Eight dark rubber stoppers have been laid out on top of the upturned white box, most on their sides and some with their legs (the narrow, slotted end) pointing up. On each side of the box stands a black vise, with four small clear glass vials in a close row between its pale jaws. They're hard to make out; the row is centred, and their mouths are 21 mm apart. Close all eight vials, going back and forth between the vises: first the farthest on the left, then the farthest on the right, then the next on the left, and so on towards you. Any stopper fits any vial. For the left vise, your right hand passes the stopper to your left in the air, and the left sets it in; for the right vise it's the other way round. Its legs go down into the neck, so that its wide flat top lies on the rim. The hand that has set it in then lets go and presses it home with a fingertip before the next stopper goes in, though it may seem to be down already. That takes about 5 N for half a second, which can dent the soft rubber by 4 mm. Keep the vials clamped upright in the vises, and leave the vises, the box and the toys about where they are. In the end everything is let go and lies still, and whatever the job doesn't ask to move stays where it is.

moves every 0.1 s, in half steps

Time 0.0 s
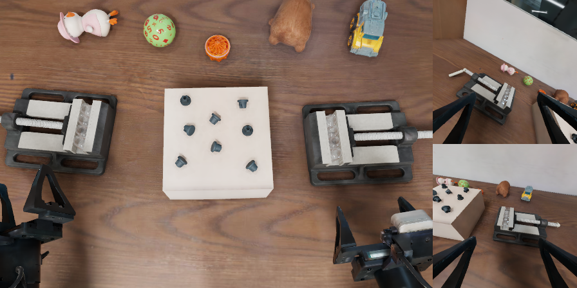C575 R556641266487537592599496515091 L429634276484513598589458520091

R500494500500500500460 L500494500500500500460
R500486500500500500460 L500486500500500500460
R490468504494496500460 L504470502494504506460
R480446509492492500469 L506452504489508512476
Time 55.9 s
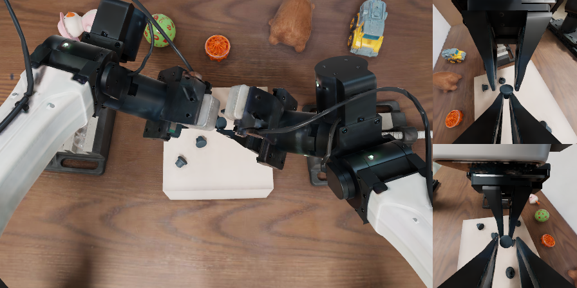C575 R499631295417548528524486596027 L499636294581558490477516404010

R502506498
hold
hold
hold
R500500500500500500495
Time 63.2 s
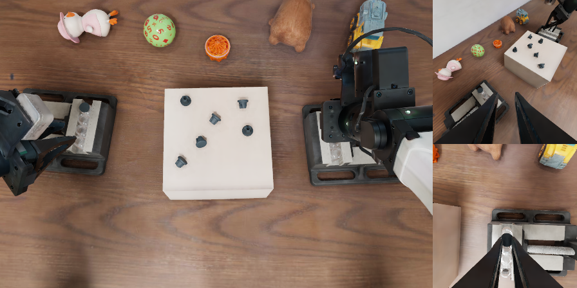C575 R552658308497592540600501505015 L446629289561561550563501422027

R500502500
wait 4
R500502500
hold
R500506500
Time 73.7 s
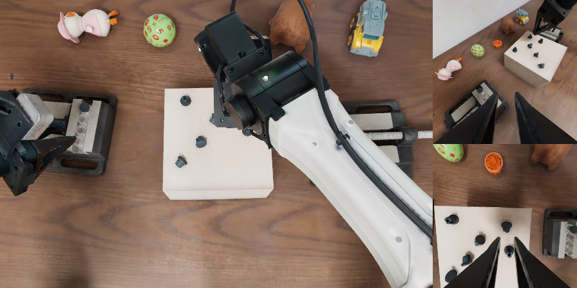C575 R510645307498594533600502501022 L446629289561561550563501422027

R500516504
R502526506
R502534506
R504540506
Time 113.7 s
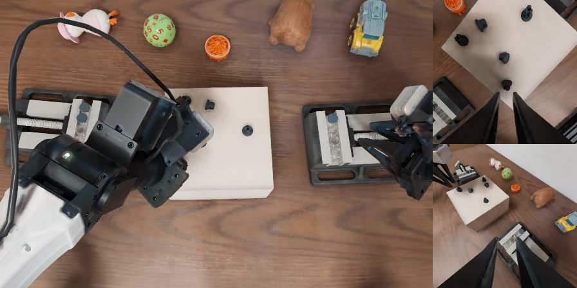C575 R551628290439562550564502576027 L483646281527592527567501426021

L502540502
L500538502494498504500
L498534500494498506500
L498524500494498506500
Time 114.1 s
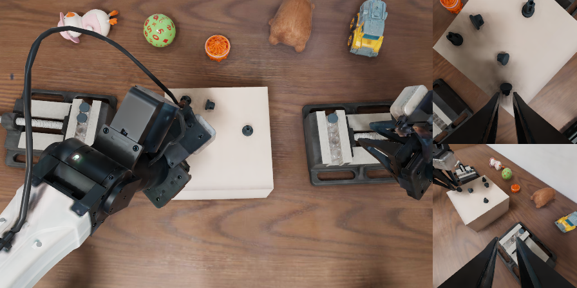C575 R551628290439562550564502576027 L483649281528592527567501426021

L498520500496498504500
L496518502496496504500
L496516500496496504500
L496516500496496504500
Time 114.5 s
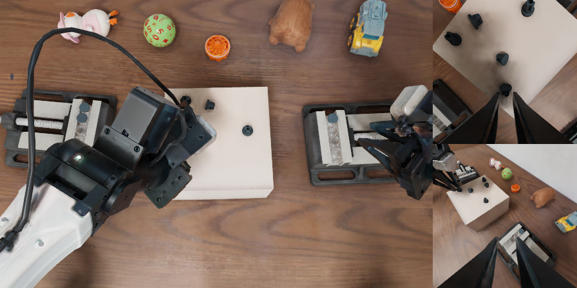C575 R551628290439562550564502576027 L483650281528592527567501425021

L496516500496496504500
L496514500496496504500
L496508502
L498504502
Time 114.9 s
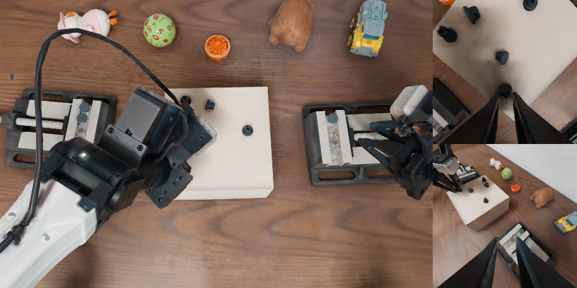C575 R551628290439562550564502576027 L483651281527593525567500426021

hold
hold
hold
L500498502500500500495
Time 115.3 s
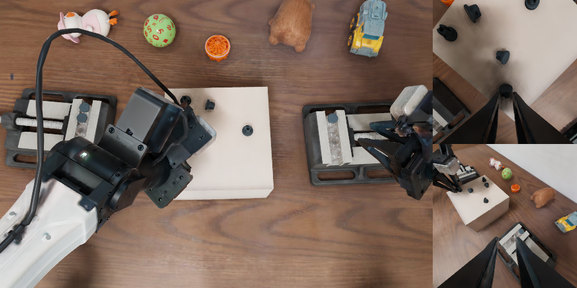C575 R551628290439562550564502576027 L483652281526593525568501426020

L500498500500500500495
L500498500500500500494
L500498502500502500494
L500498502500500500494
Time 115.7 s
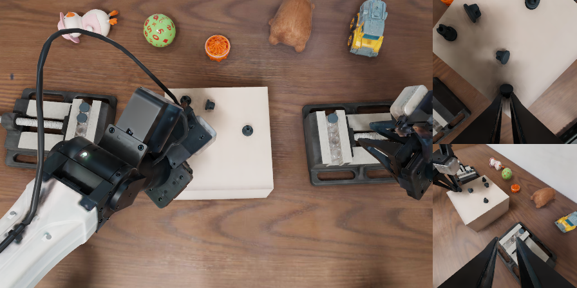C575 R551628290439562550564502576027 L483652281526593525568501426012

L502498500500502500495
L502498502500502500495
L500498502500500500495
L500498502500500500495
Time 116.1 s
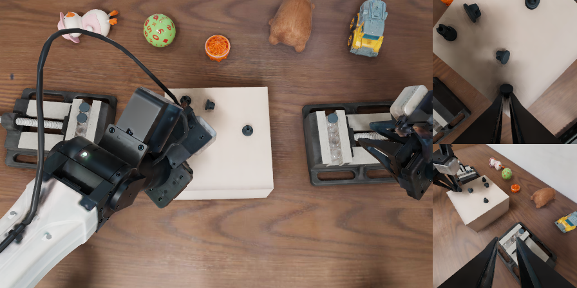C575 R551628290439562550564502576027 L483652281526593525568501426011

L502498502500502500507
hold
hold
hold
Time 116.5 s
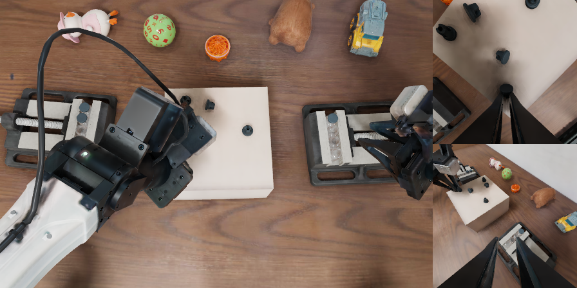C575 R551628290439562550564502576027 L483652281526593524568501426011

hold
hold
hold
hold
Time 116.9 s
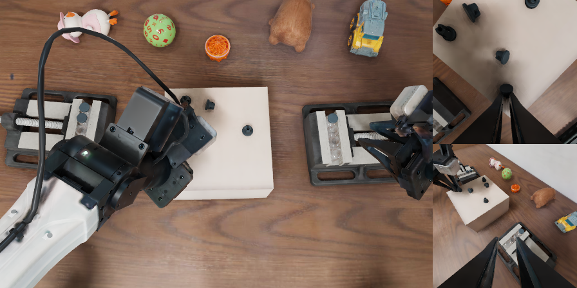C575 R551628290439562550564502576027 L483652281526594524567501426011

hold
L500490502
L500482502
R496500502 L502462502
R490500502500496500500 L504446504
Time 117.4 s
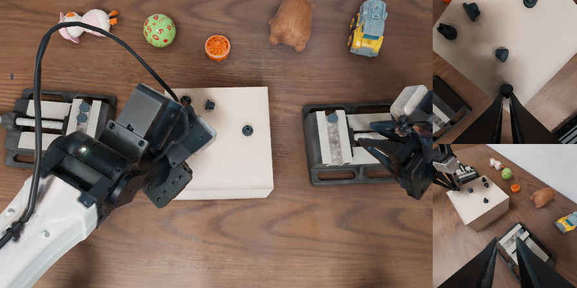C575 R551628290439562550565502576027 L483649280525594522567500426011

R464500502504488500500 L511444513504512492500
R440500503508480500500 L517450517503526488500
R398500503512468503500 L529460523501554476500
R372502500514462505500 L539472530501576466500
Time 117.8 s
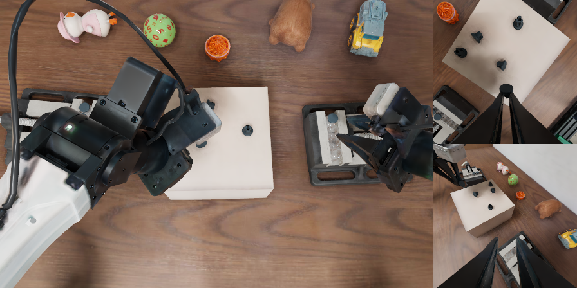C575 R540627292434559547554494584027 L485643284532593518556497417011

R354502500514456509500 L553474532510598452500
R350504495511454513500 L565468531519612439500
R362512498505460512500 L569462529531610429500
R376524497497464512500 L569456527541604422500
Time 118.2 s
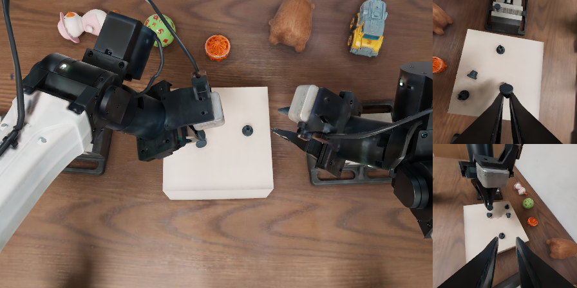C575 R517625293421550536532483593027 L491642291559581500509494401011

R404530498494474510500 L559456517543584428500
R424528501492482508500 L551456514541564436500
R450520500492490504500 L536460508530542453500
R466516499492496502500 L522466505519524467500
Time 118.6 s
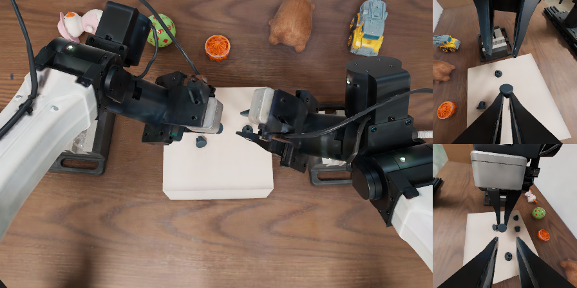C575 R506629293417548528524485596027 L497639293576564490479511403011

R480510501 L512472503511512478500
R488510501 L506478504507506484500
R492514502 L504482504505502488500
R492514502 L504484504502502490500
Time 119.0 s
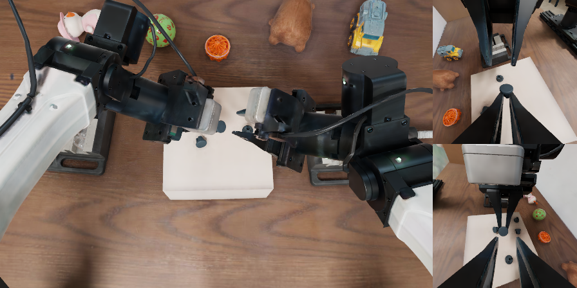C575 R505628293416547528524485596027 L498638293579560490476516404011

R492514502 L502486502500500492500
R494510502 L502490502
R496506502 L500496500
hold
